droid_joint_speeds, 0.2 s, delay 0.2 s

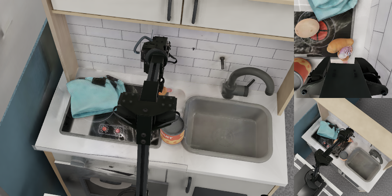R joints 0 25 -3 2 64 -92, 391 3 141, 6 1 -100, 100 1 6, 48. Camera -196 -37 951, 54 7 -84, 12 -99 0

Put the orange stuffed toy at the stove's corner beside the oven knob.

[0.02, 0.23, 0.05, -0.01, -0.28, 0.05, 0.00]
